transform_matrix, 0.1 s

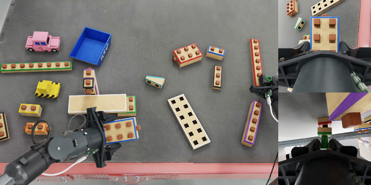R 442 -497 64, 92 -10 -38, 16 98 13, 17. L 253 37 100, 43 -61 -67, -89 -15 -43, 63. Camera -6 -4 840, 46 -5 -88, -4 -100 3
right matrix: -0.359 0.157 0.920 0.442 0.177 0.979 -0.098 -0.497 -0.917 0.127 -0.379 0.064; gripper: 0.017
left matrix: -0.160 -0.890 0.427 0.253 -0.776 -0.153 -0.611 0.037 0.610 -0.429 -0.666 0.100; gripper: 0.063

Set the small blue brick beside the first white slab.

right matrix: -0.377 0.162 0.912 0.443 0.185 0.978 -0.097 -0.498 -0.908 0.132 -0.399 0.054; gripper: 0.000
left matrix: -0.161 -0.890 0.427 0.253 -0.777 -0.153 -0.611 0.037 0.609 -0.429 -0.667 0.100; gripper: 0.022
